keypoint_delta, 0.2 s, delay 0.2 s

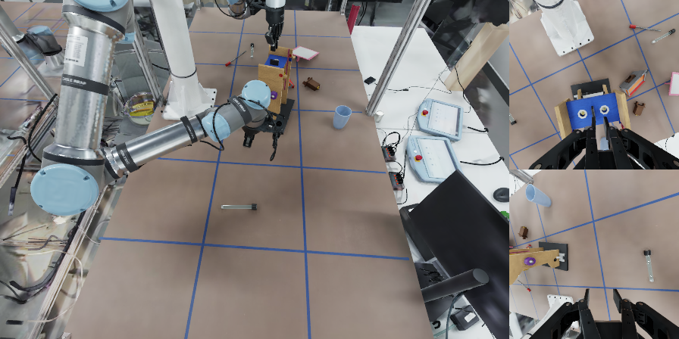R -16 733 665, -8 93 36, -23 33 -92, 51. L 88 636 1114, 4 100 -1, 47 -1 88, 19. Camera 1008, 0 82 58, 100 0 0

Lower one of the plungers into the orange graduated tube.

R608593434404501460418472459 L459503607543493461519499499
